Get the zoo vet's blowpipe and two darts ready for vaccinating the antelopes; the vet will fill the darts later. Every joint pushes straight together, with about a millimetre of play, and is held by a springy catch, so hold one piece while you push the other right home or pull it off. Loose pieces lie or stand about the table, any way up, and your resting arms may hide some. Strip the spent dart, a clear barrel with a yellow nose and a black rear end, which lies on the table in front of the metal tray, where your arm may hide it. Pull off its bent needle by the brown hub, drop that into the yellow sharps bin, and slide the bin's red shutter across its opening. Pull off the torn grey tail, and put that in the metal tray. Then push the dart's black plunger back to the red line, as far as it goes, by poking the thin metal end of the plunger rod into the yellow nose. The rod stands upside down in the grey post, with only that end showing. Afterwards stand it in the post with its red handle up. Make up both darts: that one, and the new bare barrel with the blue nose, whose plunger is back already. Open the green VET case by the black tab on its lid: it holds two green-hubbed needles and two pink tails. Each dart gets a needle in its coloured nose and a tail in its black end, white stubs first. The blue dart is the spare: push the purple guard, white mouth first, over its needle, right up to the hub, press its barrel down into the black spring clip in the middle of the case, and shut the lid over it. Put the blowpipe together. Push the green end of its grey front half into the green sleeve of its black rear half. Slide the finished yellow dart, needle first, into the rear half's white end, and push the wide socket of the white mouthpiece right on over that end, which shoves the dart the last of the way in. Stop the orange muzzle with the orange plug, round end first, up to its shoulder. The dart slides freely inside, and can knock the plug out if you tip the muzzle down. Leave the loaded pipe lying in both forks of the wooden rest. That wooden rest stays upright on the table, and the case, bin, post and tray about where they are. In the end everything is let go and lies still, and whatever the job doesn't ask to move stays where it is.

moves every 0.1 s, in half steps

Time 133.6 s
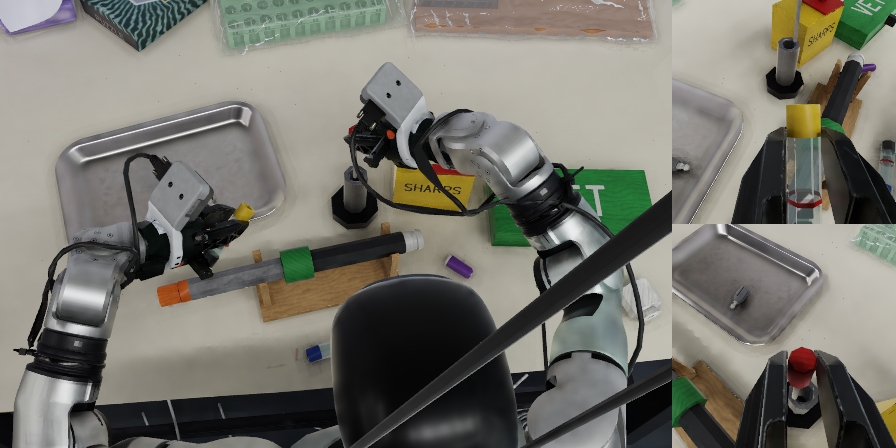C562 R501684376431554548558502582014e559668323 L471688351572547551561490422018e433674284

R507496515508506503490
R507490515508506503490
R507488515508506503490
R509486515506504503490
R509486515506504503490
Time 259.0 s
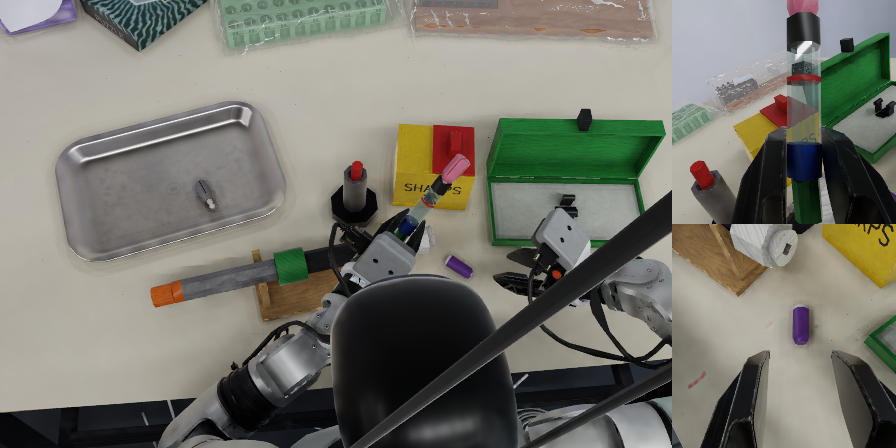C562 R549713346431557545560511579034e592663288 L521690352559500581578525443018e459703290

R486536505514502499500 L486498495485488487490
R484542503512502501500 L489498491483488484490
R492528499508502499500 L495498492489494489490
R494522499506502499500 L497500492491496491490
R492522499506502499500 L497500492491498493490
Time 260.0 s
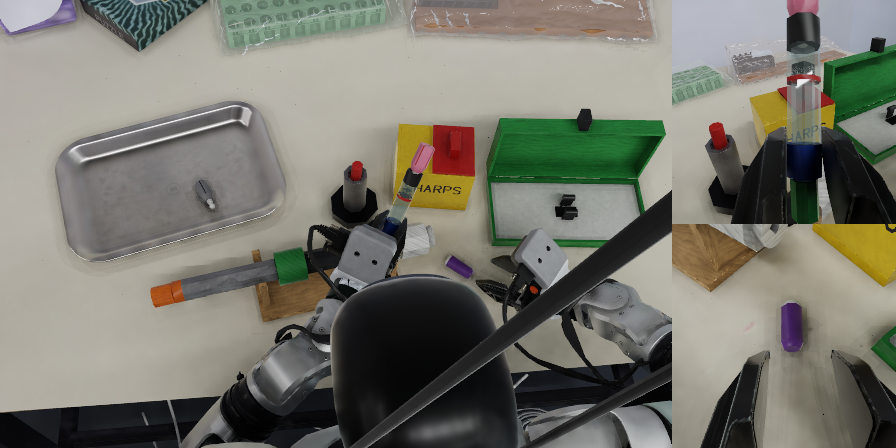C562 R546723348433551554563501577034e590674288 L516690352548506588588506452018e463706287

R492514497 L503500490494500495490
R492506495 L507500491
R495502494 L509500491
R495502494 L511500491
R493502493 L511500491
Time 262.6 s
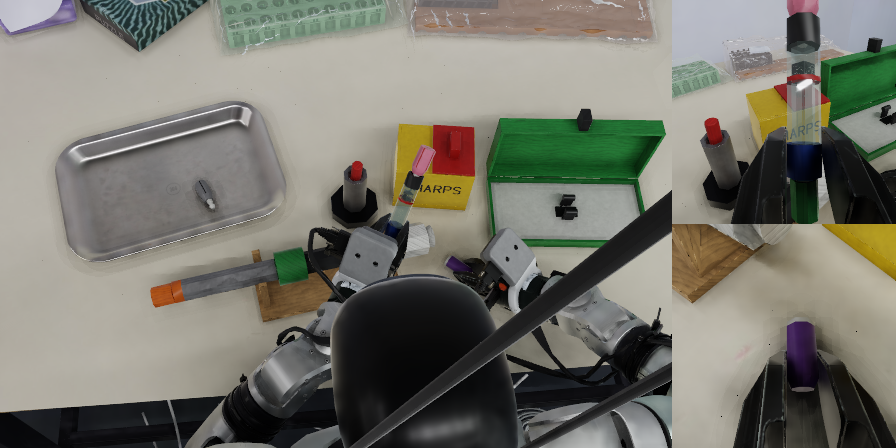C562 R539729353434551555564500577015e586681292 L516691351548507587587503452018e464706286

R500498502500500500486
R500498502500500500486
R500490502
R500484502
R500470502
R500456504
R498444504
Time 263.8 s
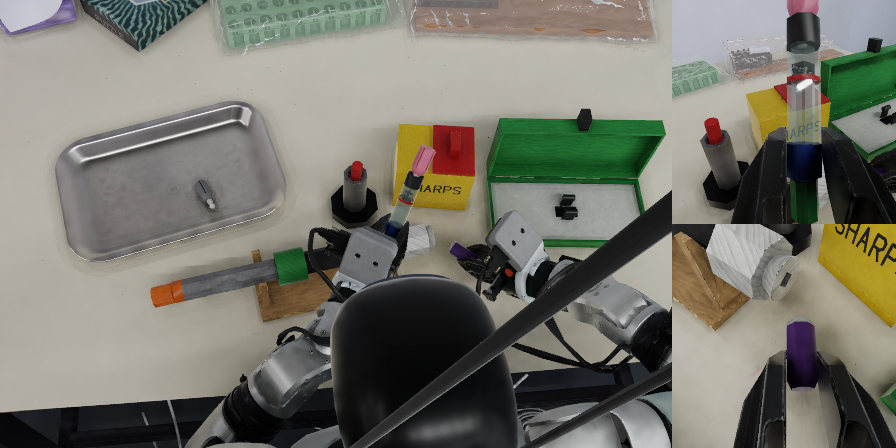C562 R538719353434551554563500577015e589674292 L516691351548507587587503452018e464706286

R500492504
R502492504
R500494502
hold
hold
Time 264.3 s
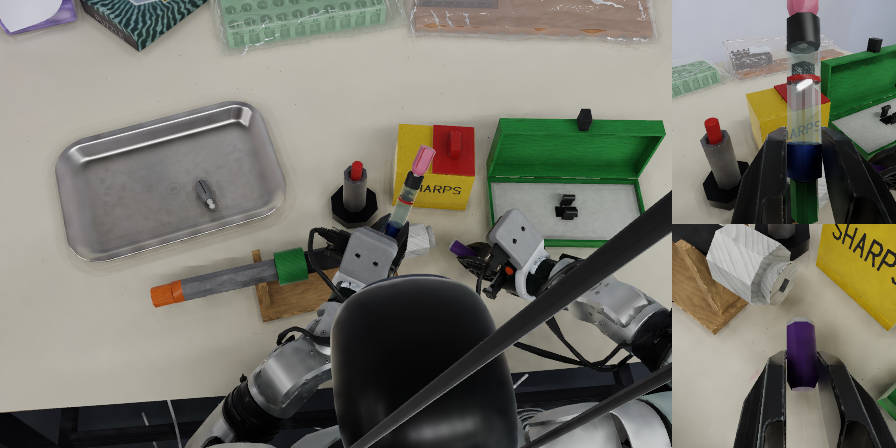C562 R538718353433551555564500577015e589674292 L516691351548507587587503452018e464706287

hold
hold
R507484509501504506490 L491488515495496494490
R513470515503508514490 L481474531489492487490
R508446521504514526490 L467458555480488478490
R498432520501518534490 L456452572474484476490
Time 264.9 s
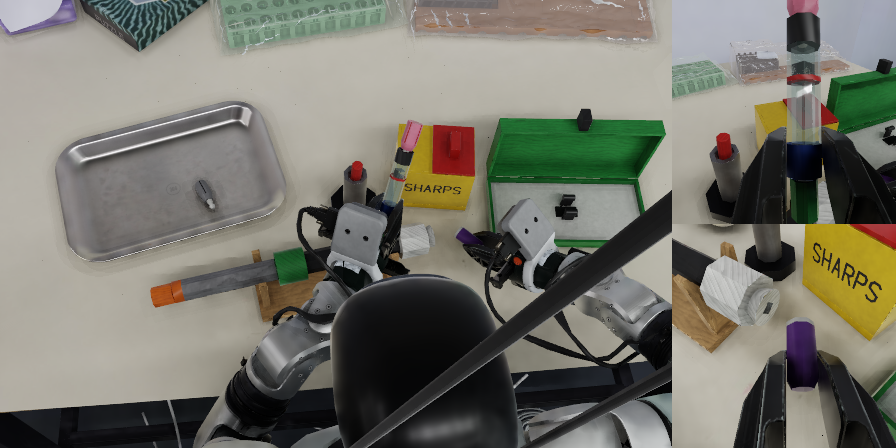C562 R540712355432544559568505573015e590673291 L514684357545508589589493456018e468705291

R473428514501518538490 L453458576472484474490
R451432506499516540490 L454468572472484475490
R458454500497510530490 L468486549477490484490
R450462500497508532490 L470490546479490484490
R440464501497510534490 L470490550479490482490
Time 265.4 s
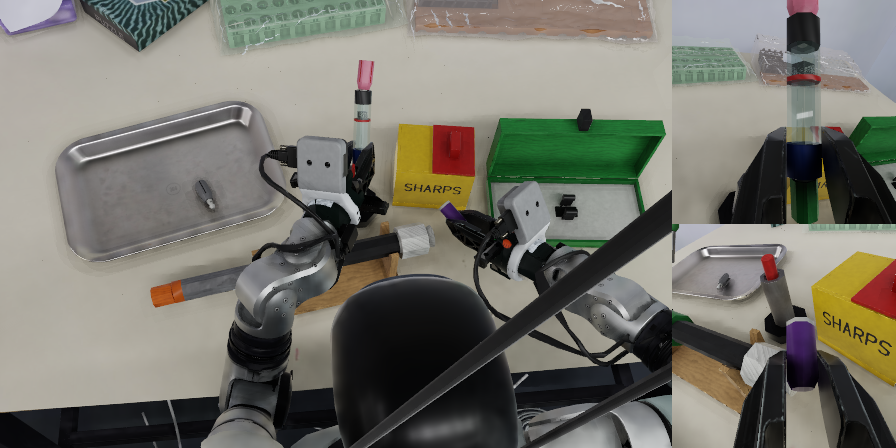C562 R531700357430527566572524566015e589675291 L505677370536515592591472469018e474699302

R444470501497508530490 L478486542483492483490
R443470507500506528490 L476492544483492483490
R438470515501508530490 L476494548482492480490
R441476513502504528490 L480492544483492483490
R442482517500506524490 L480494542484492481490
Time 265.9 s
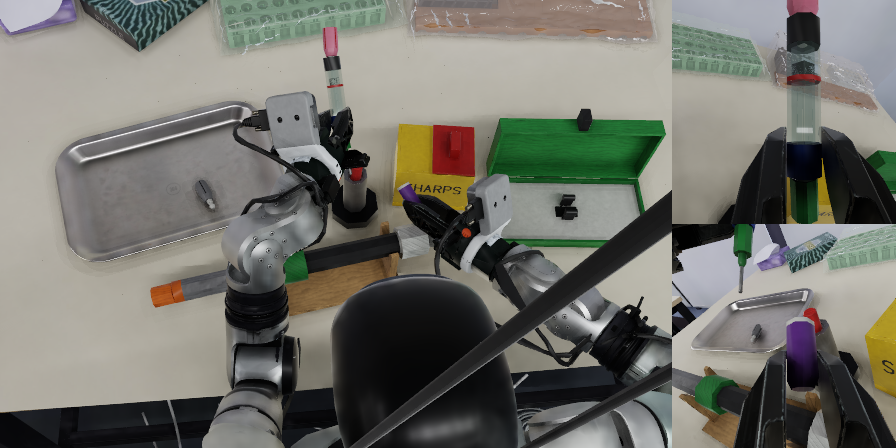C562 R518693360430511570568540562015e583684295 L499676380531522592588457481018e476693309

R439484527502510522490 L480496544486492481490
R431484528502510524490 L480494546486492481490
R454492520503506514490 L487494533491496487490
R464494517501506508490 L488494525493496491490
R464492517501506506490 L490492521495498492490
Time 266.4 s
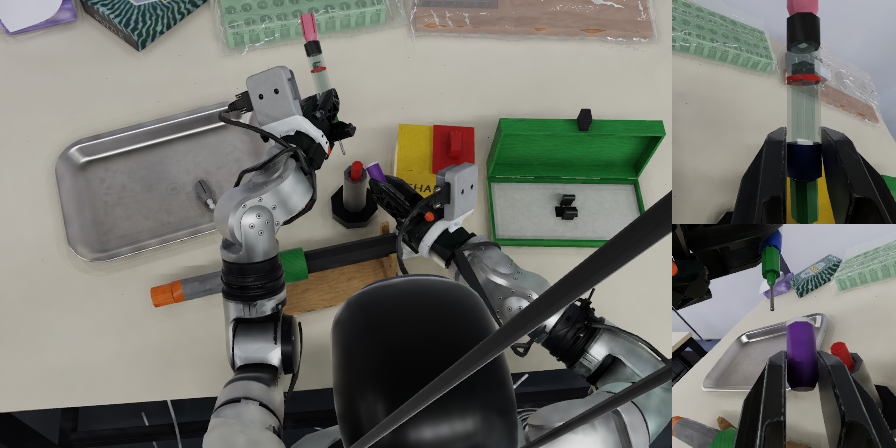C562 R508690365434501575565550557015e574691301 L495677388528528592583446491018e476688312

R459490514501504508490 L492490521497498492490
R467492511501504506490 L492490519499498494490
R471494508 L495488516498498496490
R473494506502502502490 L497484514
R476494504502502502490 L497484512500500498490
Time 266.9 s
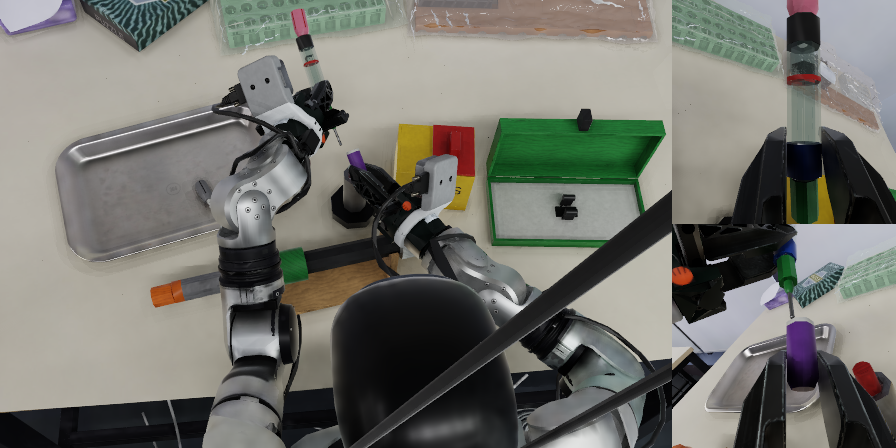C562 R503689369437499577565553554015e568693304 L494678391528531591581442495018e476685313

R476494504 L497484510500500498490
R476492504504500504490 L497484510502500496490
R476492504e476510504 L499482510502500496490
R480494498 L499482508
R486492497 L502480504
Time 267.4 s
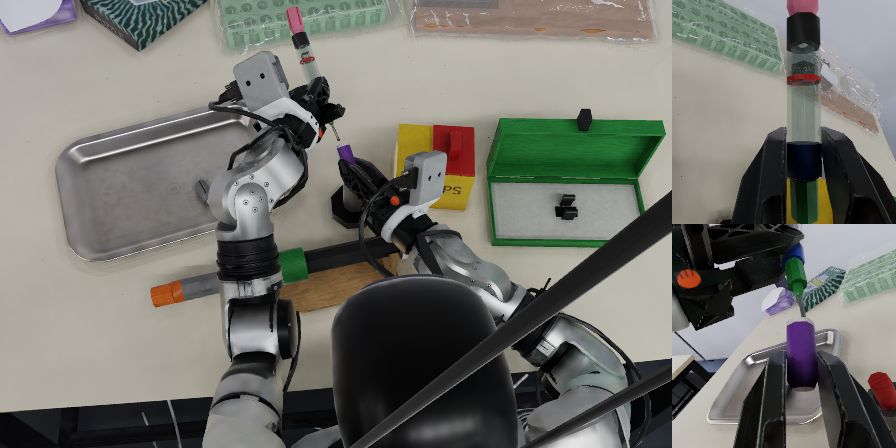C562 R500688370439497579565555553015e564695305 L493679393527532591580439498018e476684314

R490496495 L502480502
R491496493 L502480502
R489496493 L502480502
R489496493 L504486500
R491496493 L504492500
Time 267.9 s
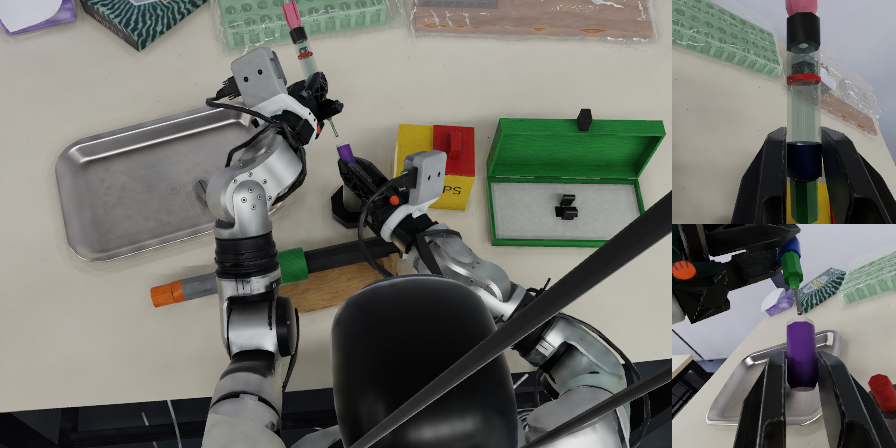C562 R500688370438497579565554553015e564695305 L492677393527531591580440497018e476683315

R492498495 L504494500
R494498495 L504496500
R496500498
hold
hold
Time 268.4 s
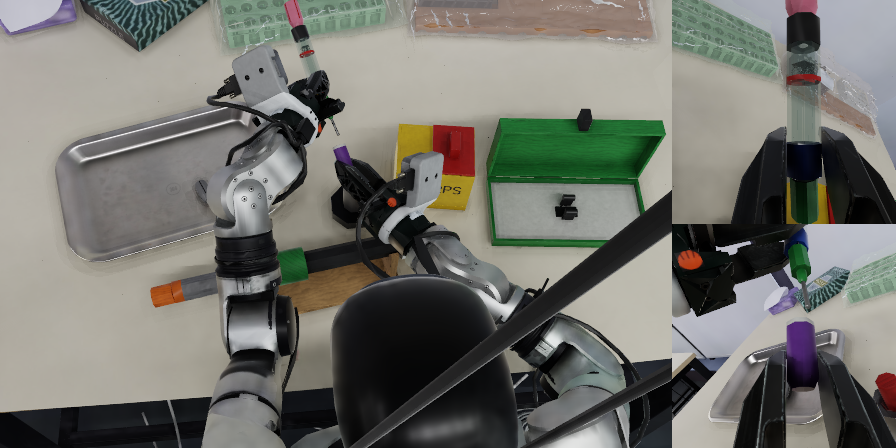C562 R499688370437497578565554554015e564695305 L493676393527530591580440496018e476683315

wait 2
R502500504504498500490
R501500508506496501490
R503500514508494499490
R505500514510494499490
R507502515510494499490
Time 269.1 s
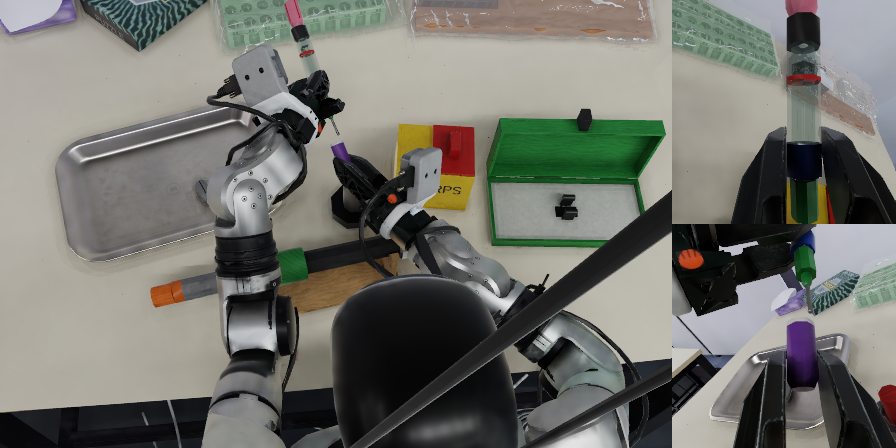C562 R498688371434493574562551560015e563694306 L493676393527530591580440496018e476683315

R509502517510496499490
R505498516506498501490
R503494514
R499492512
R501492514
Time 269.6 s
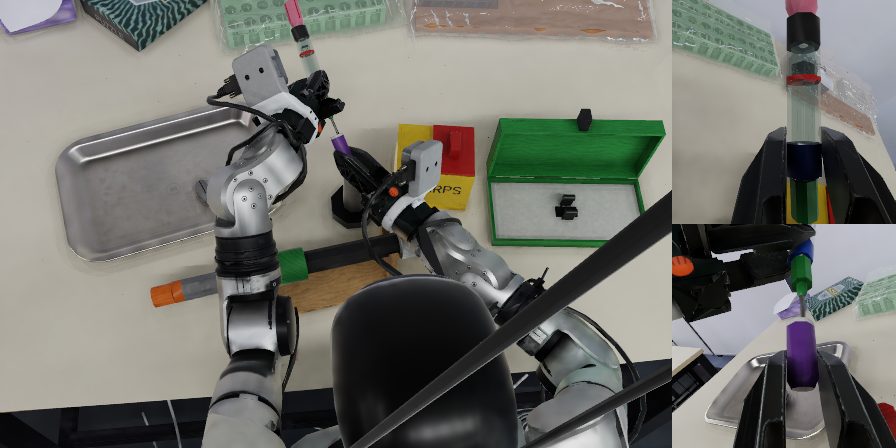C562 R498687374432490573561548563015e562693308 L493676393527530591580440496018e476683315

R496488522
R491482529
R492484527
R496490522
R500494518
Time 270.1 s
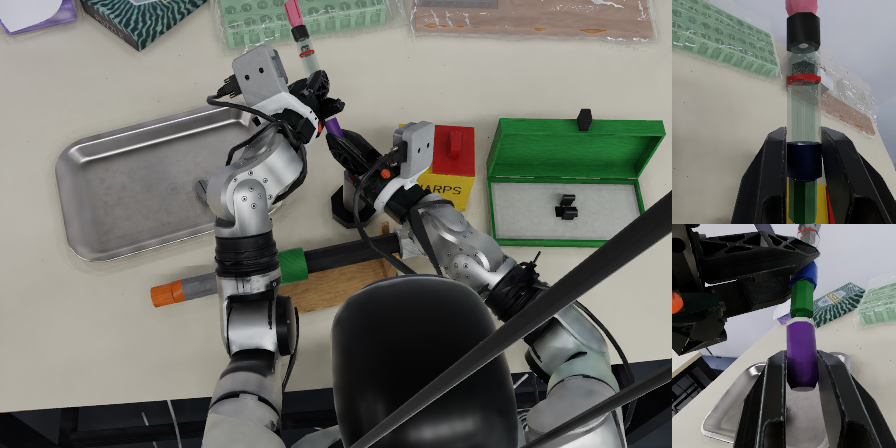C562 R496684378432490573561547563015e560691311 L493676393527530591580440496018e476683315

R498492518
R501492514
R501492512
R505494508 L504504496
R505496508 L504504496
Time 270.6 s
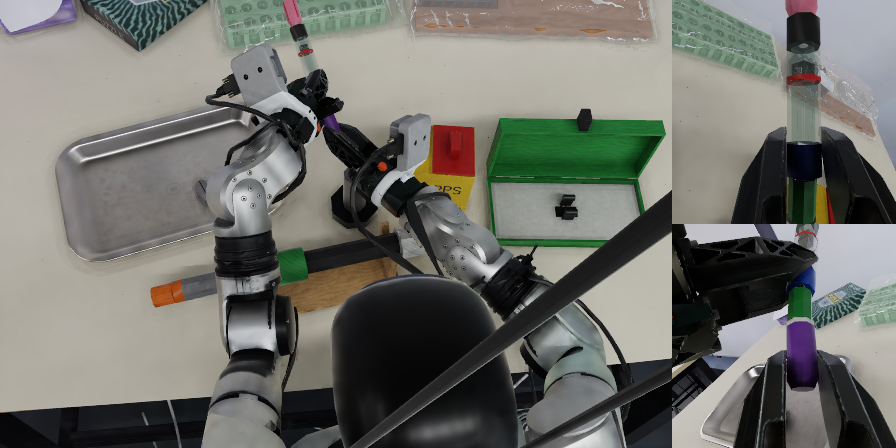C562 R495683379432490573561547564015e558690312 L492676393527530591580440496018e475683315

R506498503
R508500499
R508500499
R506500501
R504500502
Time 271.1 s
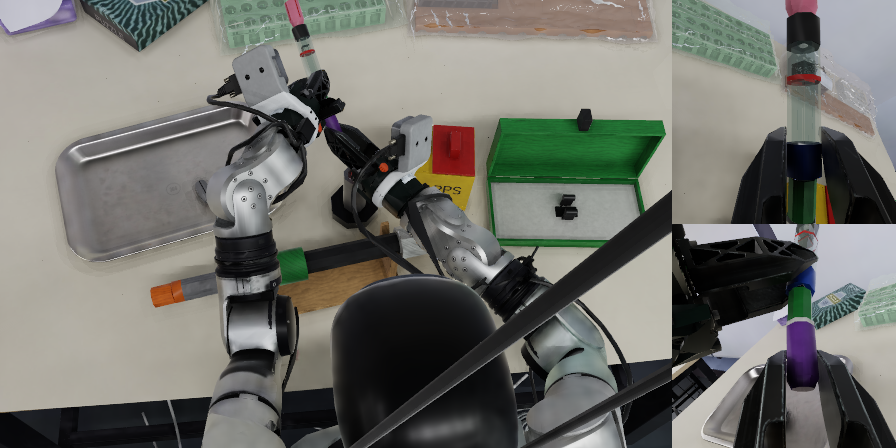C562 R496683379432490573561548563015e559691312 L493676393528530591580440496018e476683315

R504500502
R504500502
R504500502
R504500502
R504500502
R504500502
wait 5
R502500500500500500514
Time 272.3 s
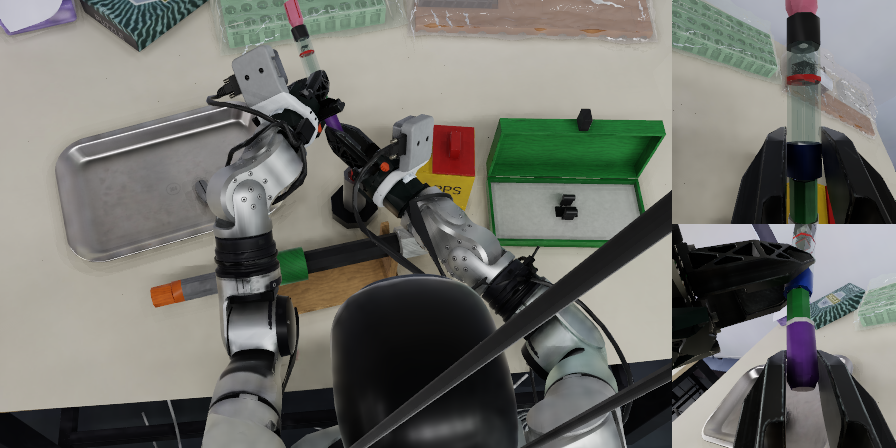C562 R496683379432490573561549563015e559691312 L493676393528530591580440496018e476683315

R500500500500500500514
R500500500500500500512
R496504498
R496504496
R496504496
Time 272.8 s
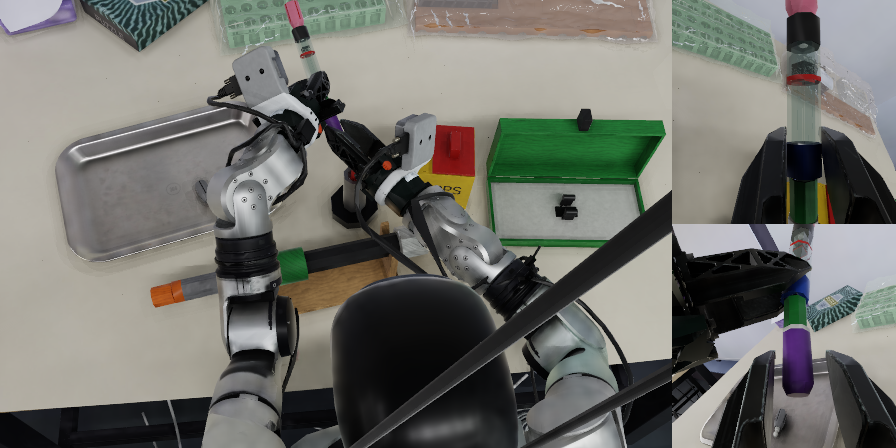C562 R497683380433490574561549562028e559691312 L493676393528530591580440496018e476683315

R496502496
R503502488
R510502479
R527502466
R536502459
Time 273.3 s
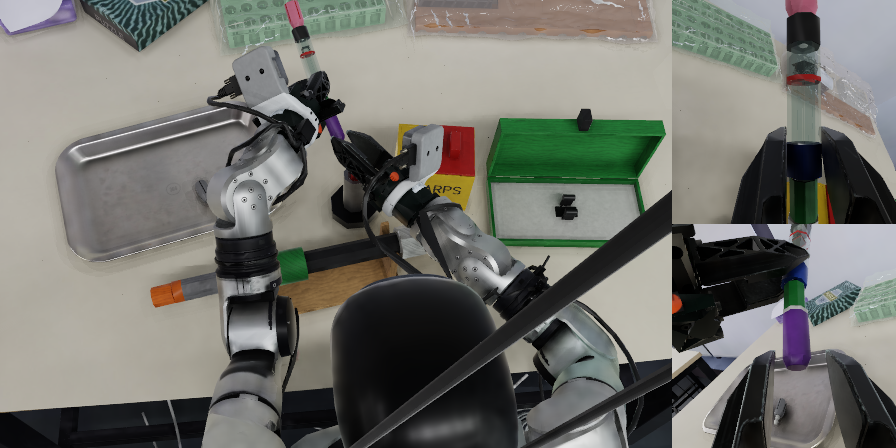C562 R500685376433491573561549562028e562691310 L493676393528530591580440496018e475684314

R525492466496498500500 L493508489504504502490
R508480479490496499500 L486518479508510505490
R485476493480492496500 L479532462515520509490
R470474501474490496500 L476536452521528510490
R457482512472490496506 L478536448523530510490
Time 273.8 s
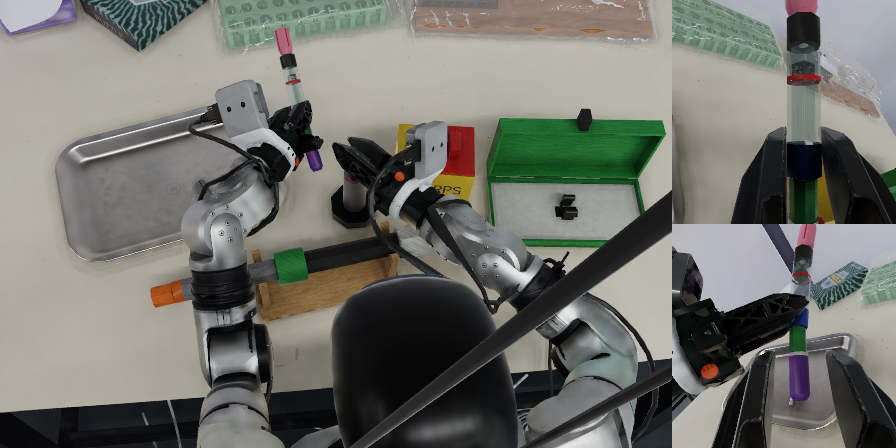C562 R499682372429499571560553560028e566689310 L488683388533527590582444487018e469691309

R456492520474494496506 L486526453521528510490
R460502523476496494500 L491518463517522508490
R479506516484498497500 L492506479512512503490
R483510515488498497500 L489508485510508503490
R483510515490498497500 L487510485510508503490
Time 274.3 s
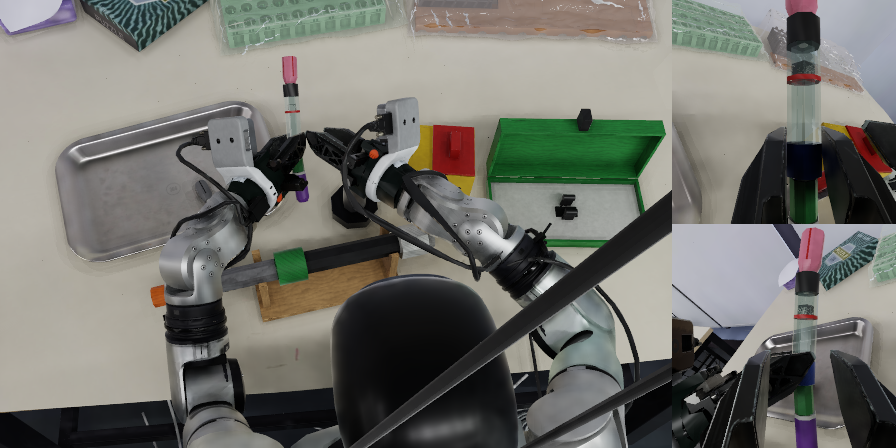C562 R492681375427511567559559555033e560684316 L486688380547519586580449468018e461696302

R479506514490498497500 L481514484508506505490
R485506515492498497500 L485510487508506503490
R487504513492498499500 L485508489506504503490
R487502511494498499500e477498506 L485508491506504503490
R485502509494498499500e475500506 L485508491506502503490
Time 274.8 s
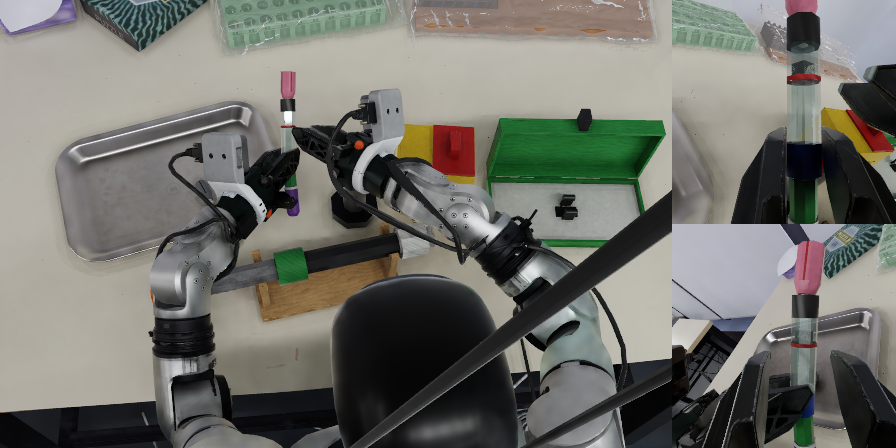C562 R487683377425517564558562552033e555682319 L484691376552517583579453460018e458698298

R485498511496498500500 L483508490506502503490
R497498514 L484506495
R499496508 L486500499
R502496504 L490500501
R500492504 L488502501
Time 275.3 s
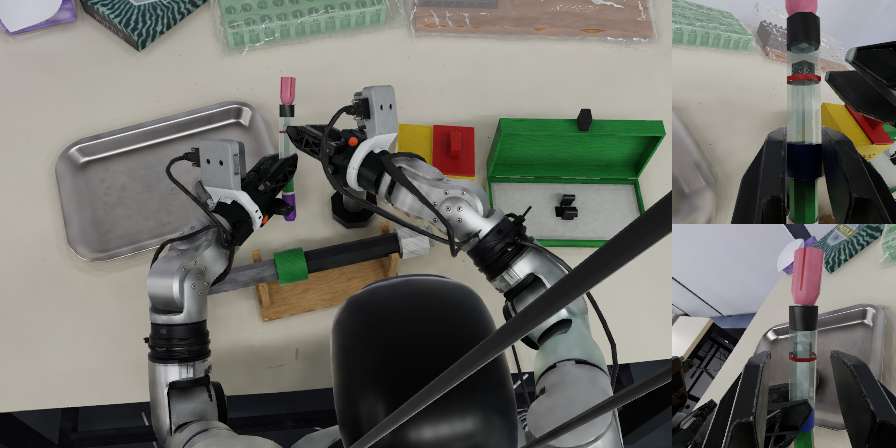C562 R486683379425518563558563551033e553682319 L484692375554516583578454458018e456698296

R500494504 L488502501
R500494504 L490500501
R500494502 L492498501
R500494500 L494498499
hold
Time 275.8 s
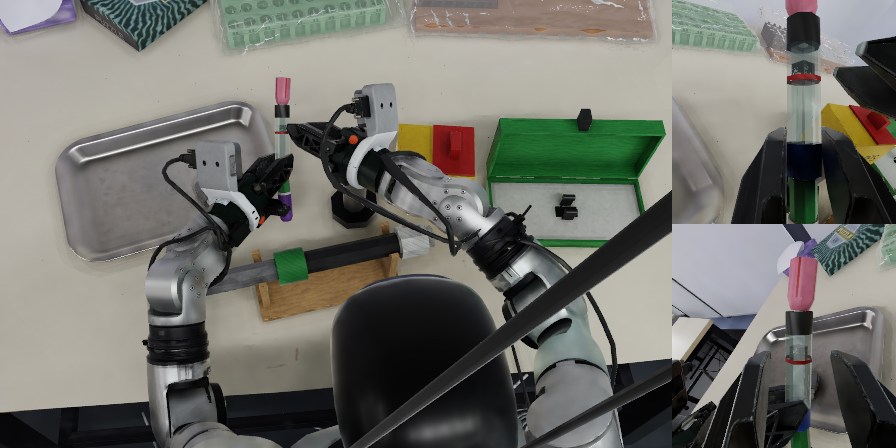C562 R486683379425518564559563551033e553682319 L482692375553516584579454459018e456698296

hold
hold
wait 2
R494502505
R489502511
R484506517
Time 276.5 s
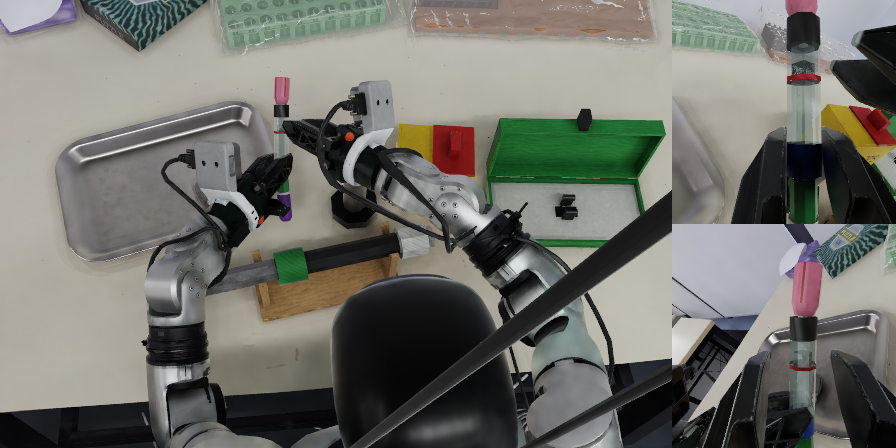C562 R485682380425517564558563552033e552681320 L482692375552516584579455459018e456698296

R484510517
R491510511
R493510511
R491508509
R491506509
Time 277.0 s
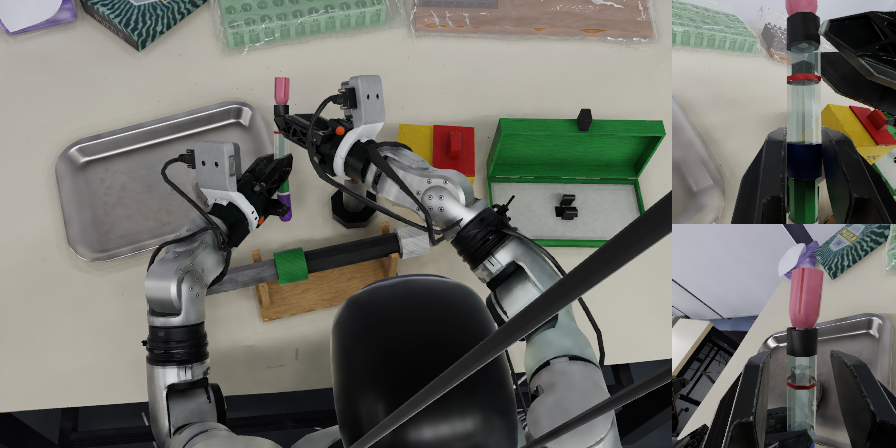C562 R482683382425517564558563552033e548680321 L482692375552516584579455459018e456698296

R491506509
R491506509
R489508507
R491508507
R496506504500500498466
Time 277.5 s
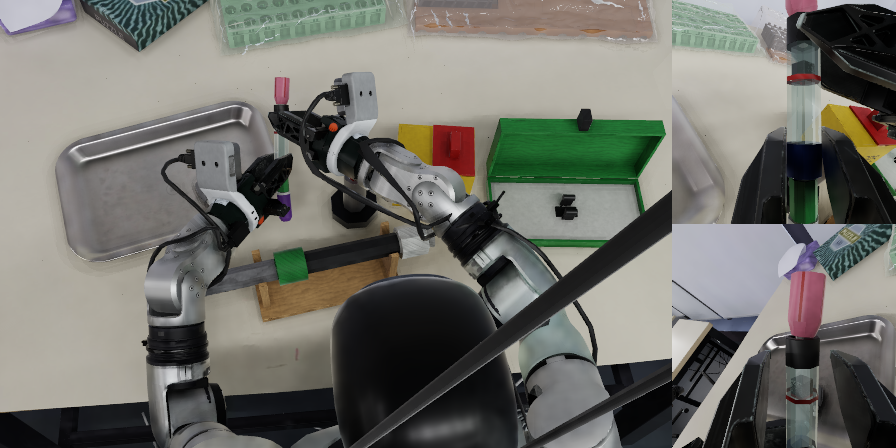C562 R480683384425517564558563551027e545678322 L482692375552516584579455459018e456698296

R498504502500500498466
R498502500500500498480
R498502500500500498483
R500502500500500500483
R500504500500500500483
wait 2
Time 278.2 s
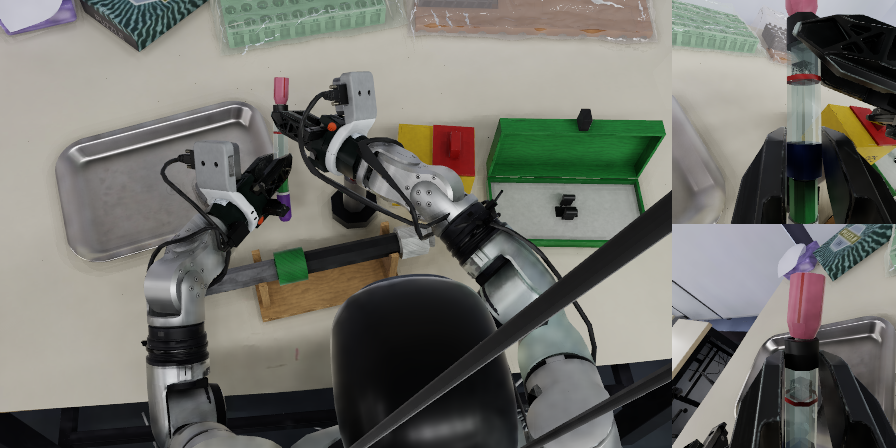C562 R480683384425517564558563552018e545678322 L482692375552516584579455459018e456698296

hold
hold
L502500500500502500514
L502500500500502500514
L502500500500500500512
hold
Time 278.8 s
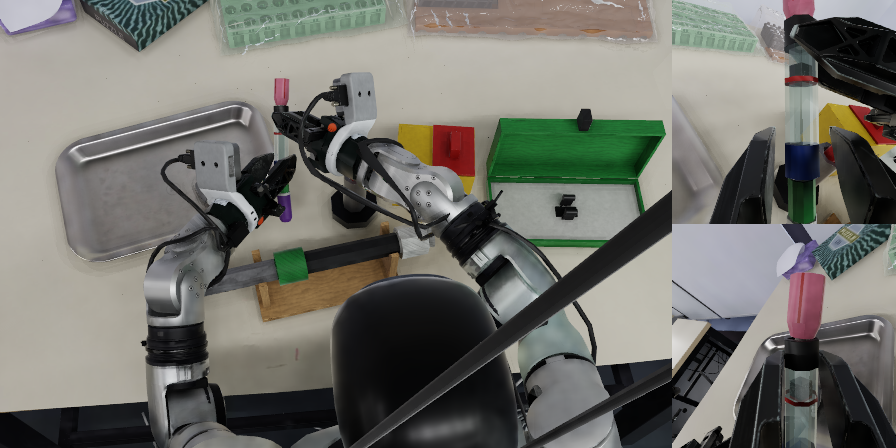C562 R480684384425518564559563551018e545678322 L482692375553516583579454459030e456698296

hold
hold
hold
L495498490
L488496479
L475494462
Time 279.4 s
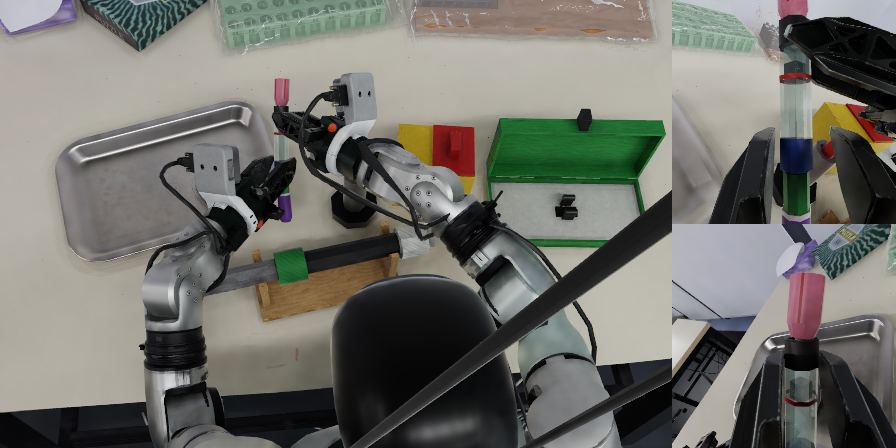C562 R480684384425518564559563551018e546678322 L482692373553516583579455458031e455699294

L464492453
R514494497503496492490 L473492466
R530490497507494485490 L485494485
R557488495510488473490 L494500497
R567486490513484467490 L494504497
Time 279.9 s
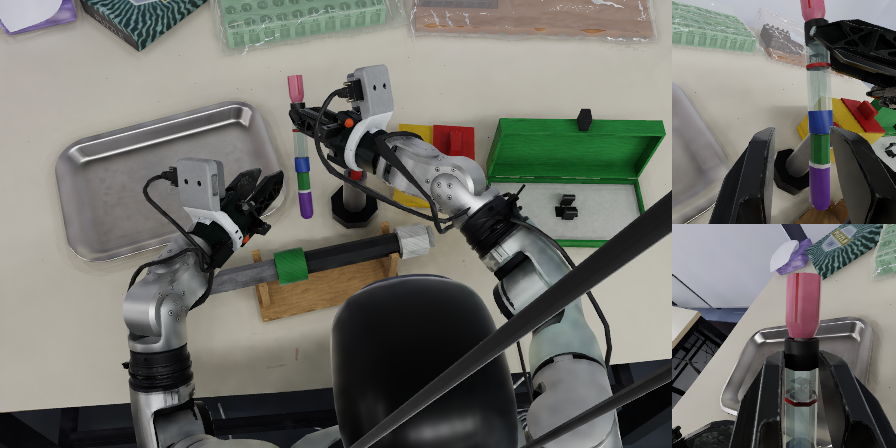C562 R485683384425521563562556555018e550677322 L479690368553515583579455458031e453699291

R575488486515482461490 L494504497
R574486482515480461490 L494504497
R547492488510486475490 L494504499
R551492492510488475490 L496504500
R559494491511486471490
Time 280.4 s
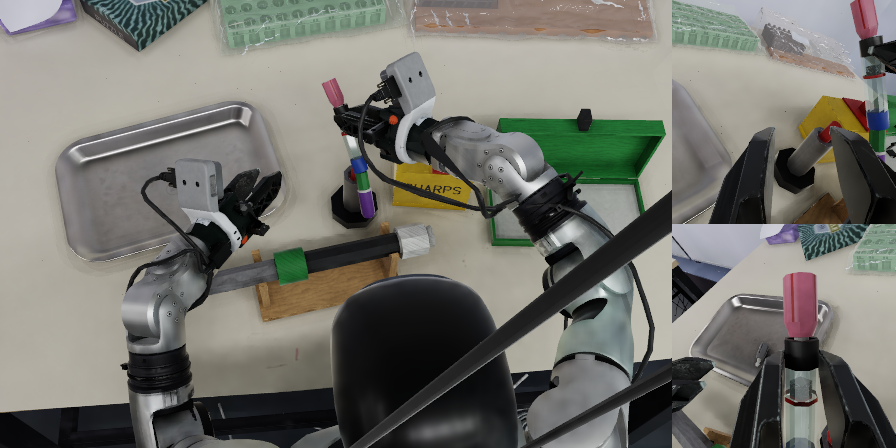C562 R499681382424533556565535567018e561670322 L478690368553515584579455459031e453699290

R556492497510492475490
R557498495510490475490
R565498492513486471490
R560496499510492475490
R558500499510492475490
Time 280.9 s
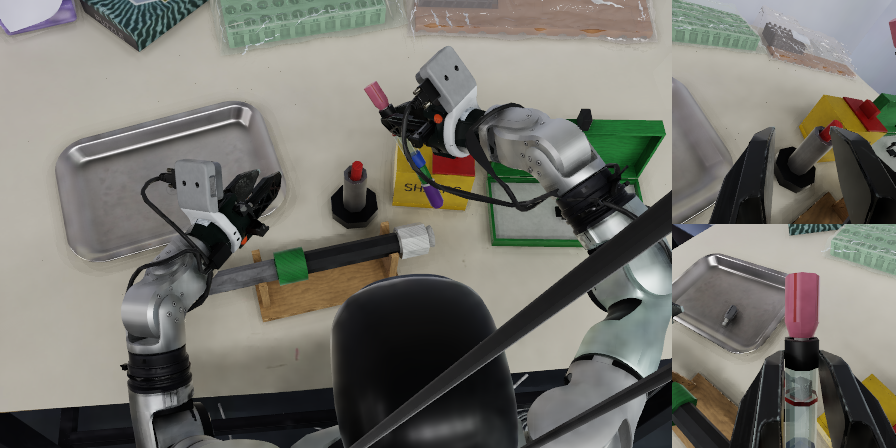C562 R513680380428545553564514576018e569663319 L478691368553516584579455459031e453700290

R565504496511488471490
R562502501510494477490
R562506501512492475490
R566508498514488473490
R562506501512494475490
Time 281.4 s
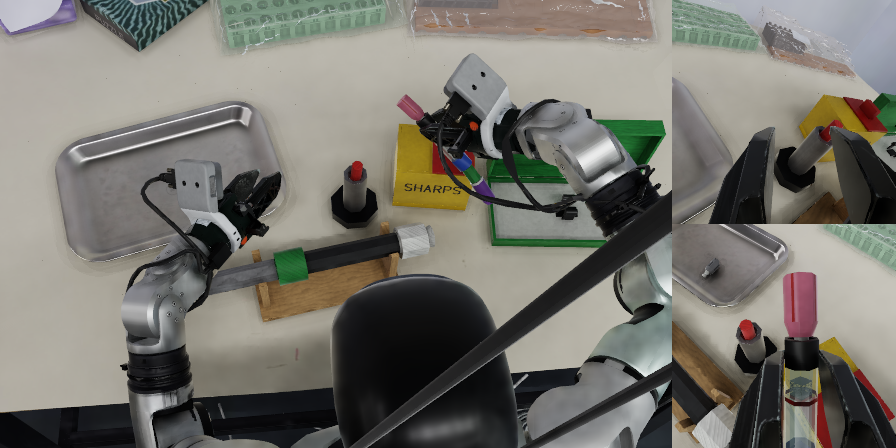C562 R526682378433556549556495582018e574659316 L478691368553516584579454459031e453699290

R562510501512492475490
R568518498513490471490
R564512504514494477490
R564522502512494475490
R566528500512490473490
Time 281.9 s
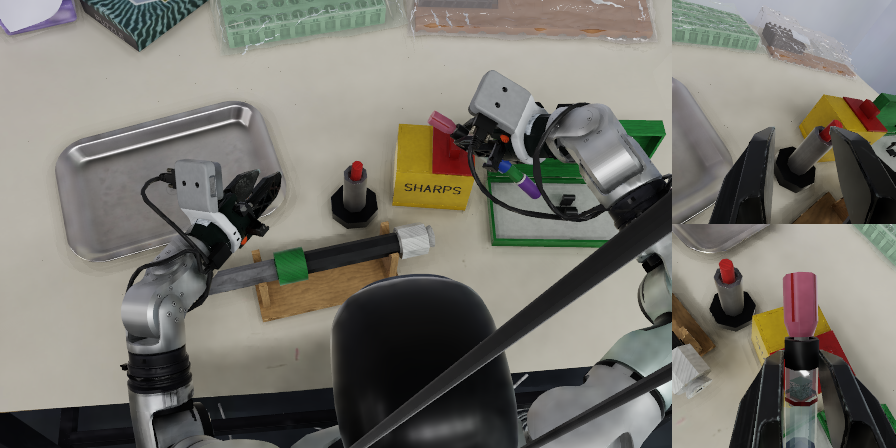C562 R537687377439564548546479586018e578658312 L478691368553516584579454459031e453699290

R564522504512494477490
R564526504512494475490
R570532502515492471490
R566528504512496475490
R564534502512494475490e513516485
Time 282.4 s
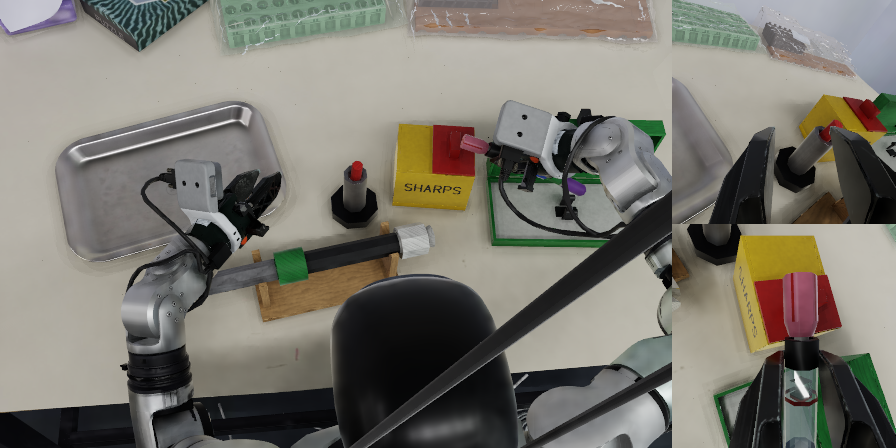C562 R547694375447571547532465588018e581659309 L478691368553516584579454459031e453699290

R568540502514492473490e513520485
R564530506514494475490
R562526507516494475490
R564536506516494473490
R564542502514496475490
